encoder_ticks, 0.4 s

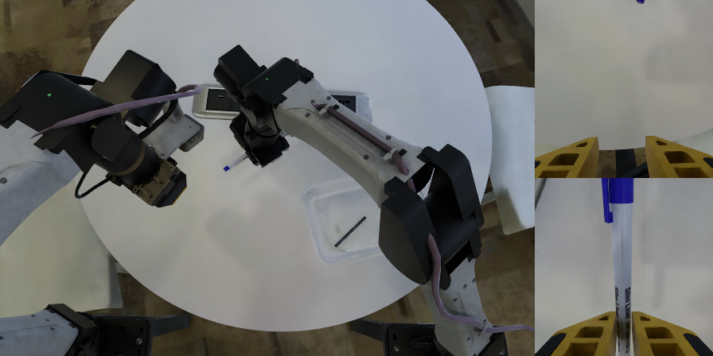R joints 42 132 114 -63 -7 96, 343 33 61, 3 19 -98, -79 -59 -14, 8. L joints -29 88 80 -77 4 7, 243 166 170, 3 -10 -99, -58 -81 6, 30. Camera 71 -8 725, 31 2 -95, 3 -100 -1
2528,3551,3342,1329,1971,3138,8,1723,3052,2959,1166,2097,2127,30

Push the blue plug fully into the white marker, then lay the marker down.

2550,3678,3487,1209,2034,3143,0,1723,3058,2960,1165,2097,2127,30
